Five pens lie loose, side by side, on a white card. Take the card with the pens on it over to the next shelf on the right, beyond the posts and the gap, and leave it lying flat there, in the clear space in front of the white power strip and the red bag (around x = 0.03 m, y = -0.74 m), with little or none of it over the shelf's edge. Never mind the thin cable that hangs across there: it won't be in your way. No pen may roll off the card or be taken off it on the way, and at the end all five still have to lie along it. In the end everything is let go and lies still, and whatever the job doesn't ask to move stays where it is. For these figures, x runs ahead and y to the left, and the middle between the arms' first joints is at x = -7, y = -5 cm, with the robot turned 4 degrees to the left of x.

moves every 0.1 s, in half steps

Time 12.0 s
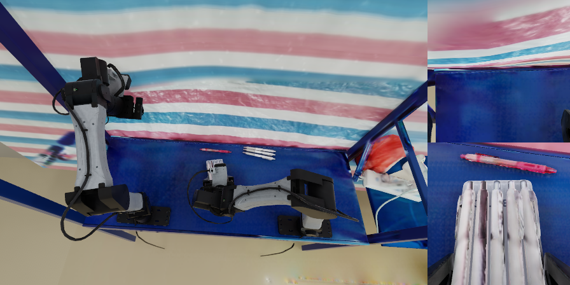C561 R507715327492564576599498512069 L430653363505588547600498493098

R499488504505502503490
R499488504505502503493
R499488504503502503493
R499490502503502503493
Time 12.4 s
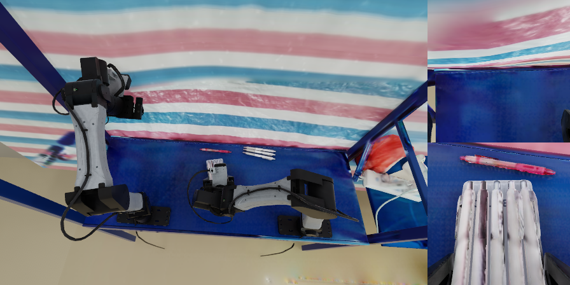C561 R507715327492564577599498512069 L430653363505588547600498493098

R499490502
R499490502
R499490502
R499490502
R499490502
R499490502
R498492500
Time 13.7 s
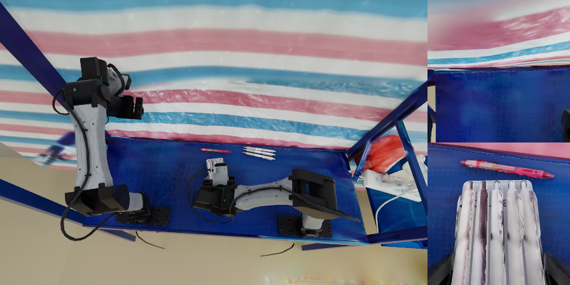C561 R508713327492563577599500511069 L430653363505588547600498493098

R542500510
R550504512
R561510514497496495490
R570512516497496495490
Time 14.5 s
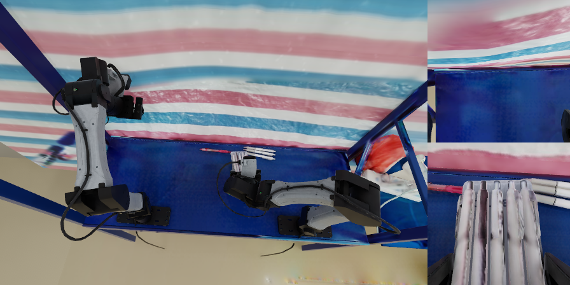C561 R535711335492560579600504507069 L430653363505588547600498493098

R608518510494490491490
R604520505493488489490
R597524501493488487490
R592524496491488488490
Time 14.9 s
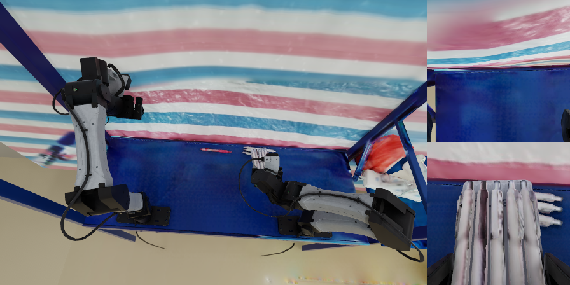C561 R555711338495560580600503504069 L430653363505588547600498493098

R585524493491488488490
R582524492489490490490
R580524490489494490490
R578524491488500493490
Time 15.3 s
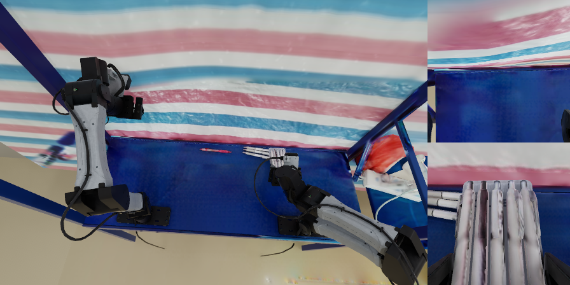C561 R573712338502559580600502496069 L430653363505588547600498493098

R575524487488504495490
R575520486489508497490
R572522482489512499490
R572518482492516500490
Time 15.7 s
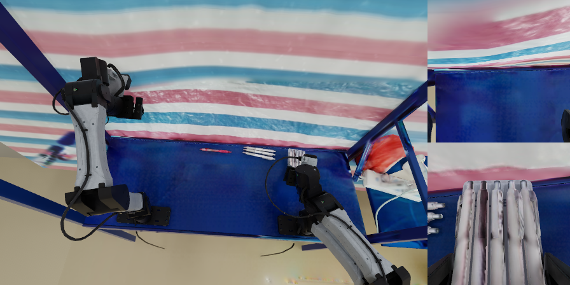C561 R591712336517560579598500479069 L430653363505588547600498493098

R571518480492520502490
R571518480492524502490
R566518477490526502490
R566520475491526504490
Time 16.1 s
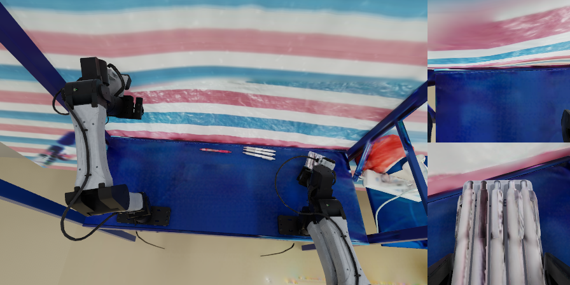C561 R607712333536559572590499456069 L430653363505588547600498493098

R567518469493530506490
R567518465495532505490
R564520459493538506490
R563522455492544508490
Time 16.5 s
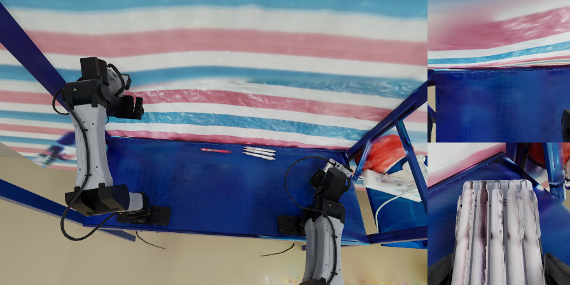C561 R622713325555560559574499433069 L430653363505588547600498493098

R559510456498548507490
R559496456501552506490
R561492456505556503490
R566494451505558503490
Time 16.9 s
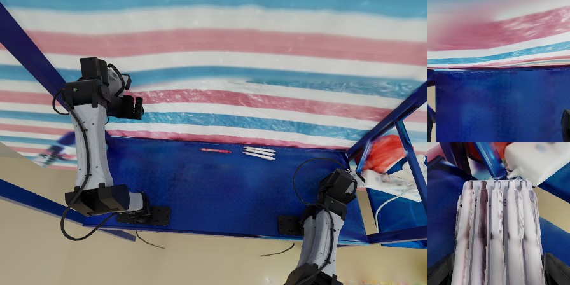C561 R632714317569561539550498414069 L430653363505588547600498493098

R575494446505560503490
R579494445504558501490
R581500453503550503490
R581502461501540506490
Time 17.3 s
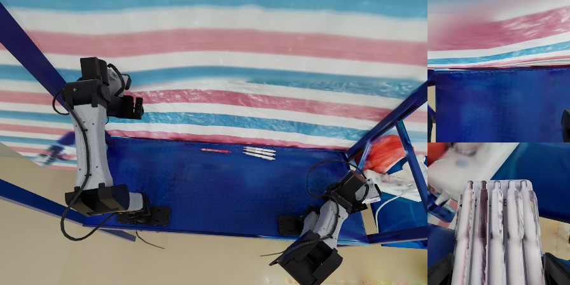C561 R646715306579560513517499402069 L430653363505588547600498493098

R586506466501534506490
R592506471503528505490
R599510475503520505490
R606514478501516506490
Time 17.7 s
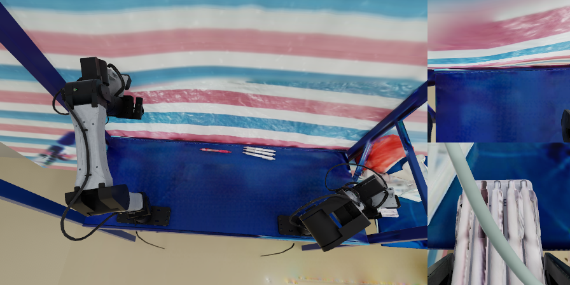C561 R659717298580560495495499400069 L430653363505588547600498493098

R607514484503508505490
R605516484503504503490
R598514488503498503490
R589514492503494503490
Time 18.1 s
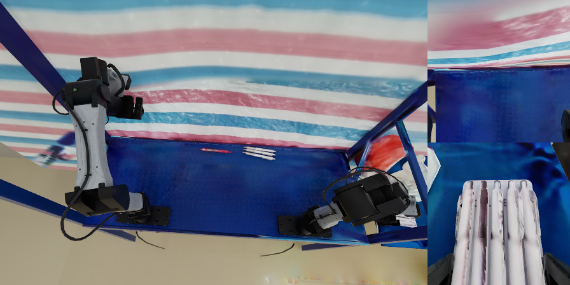C561 R678719290578561485482499402069 L430653363505588547600498493098

R574510500503490503490
R563508505505490503490
R536508512505488503490
R514510515505490503490
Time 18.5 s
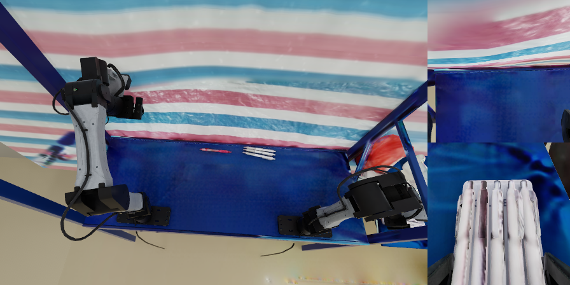C561 R685720287577562484481498402069 L430653363505588547600498493098

R507508519505490503490
R507508519505490503490
R507508519505490503490
R507508519505490503490
R507508519505490503490
R507508519505490503490
R506508517503492503490
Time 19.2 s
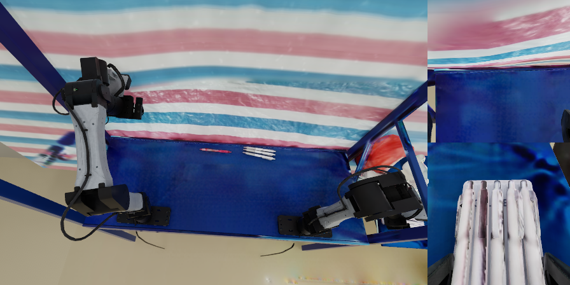C561 R685720288577562486483499401069 L430653363505588547600498493098

R507506513502494501490
R506500509
R506498507
R508496506
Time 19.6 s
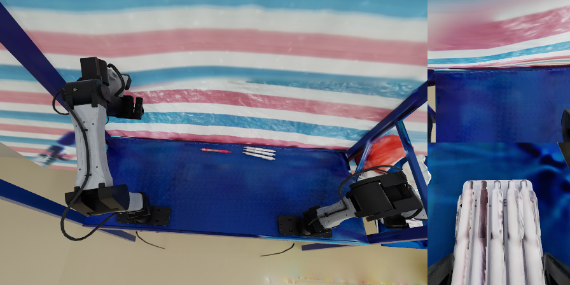C561 R685721289576563488484500401069 L430653363505588547600498493098

R507496504
R507496504
R507496504
R507496504
R507496504
R505498505
R503500503
hold
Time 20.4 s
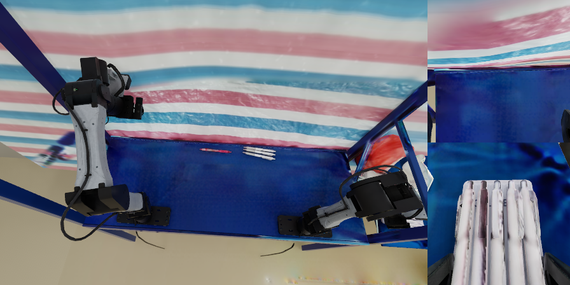C561 R685721289577563488485500401069 L430653363505588547600498493098

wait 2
R513502501
R525506500500498498490
R529514499
R521522495
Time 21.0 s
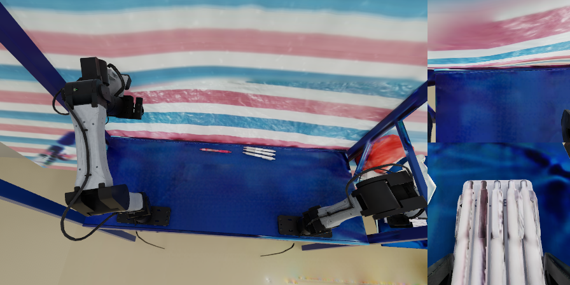C561 R689722290578562489486500401069 L430653363505588547600498493098

R514526490
R512524491
R500528490499500504490
R485534489500500506490
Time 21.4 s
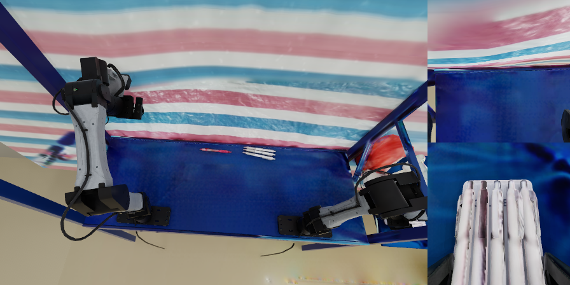C561 R691726289578562489486500401069 L430653363505588547600498493098

R473534490498500509490
R460540489498502515490
R458544490498502515514
R458544490498502517500
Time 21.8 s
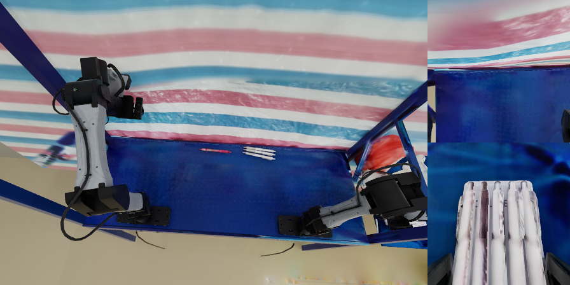C561 R692726289579561489486500401077 L430653363505588547600498493098

R458544490498502517505
R458544490498502517500
R465536490499502513508
R471528491499502511509
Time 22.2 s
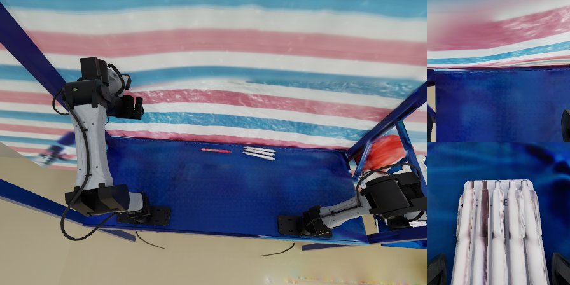C561 R692726289579561489486500401084 L430653363505588547600498493098

R486498493499502504514
R503466497501502498510
R492466494500502498505
R484468492497502497500
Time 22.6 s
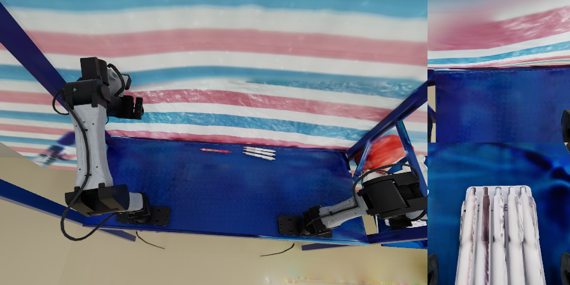C561 R692724289579561489486500401096 L430653363505588547600498493098

R475474492495502497500
R467482492495502497500
R464484488494504493500
R462486489494504491500
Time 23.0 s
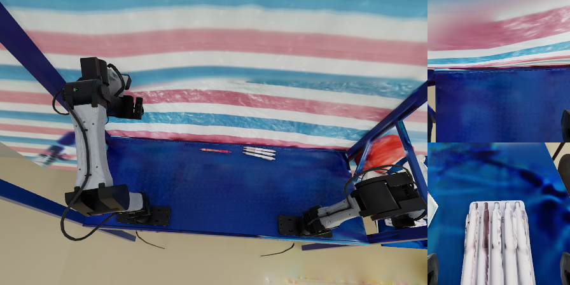C561 R691717288583555489486501401096 L430653363505588547600498493098

R465490492494504491500
R466494496494502493500
R468504498493502496500
R470508497494502500500
